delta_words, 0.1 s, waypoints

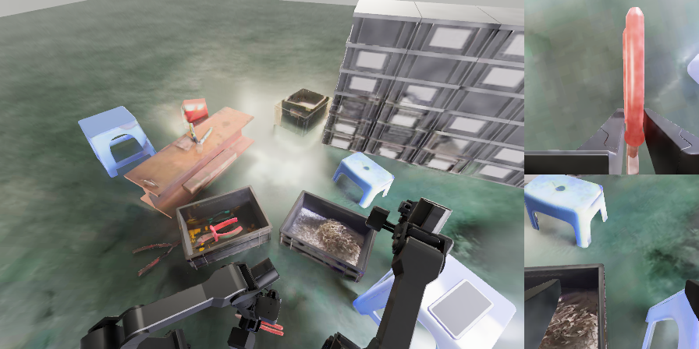R 407 562 337, 45 61 65, 83 -1 -56, 86. L -3 751 138, 30 93 -20, -33 -9 -94, 10. Camera 887, 0 72 69, 100 0 0

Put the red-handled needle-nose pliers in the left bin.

R down 1 tipaway 0 L right 0 tipaway 0 close 10
